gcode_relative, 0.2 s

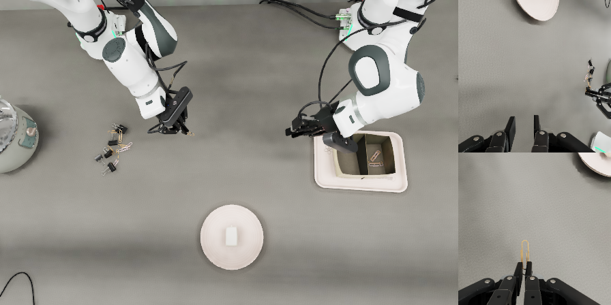R 427 -151 119, 21 33 -92, 87 -50 1, 8. L 469 193 183, -1 -69 -72, 0 -72 69, 27. Camera 835 42 1035, -34 -4 -94, -1 100 -4

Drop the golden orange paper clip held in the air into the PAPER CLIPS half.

T1 G91 G1 X5.8 Y24.9 Z3.8 A1.5 B-0.8 C5.0 S0.4
T2 G91 G1 X-2.0 Y-22.9 Z2.3 A-2.4 B0.0 C0.1 S26.2
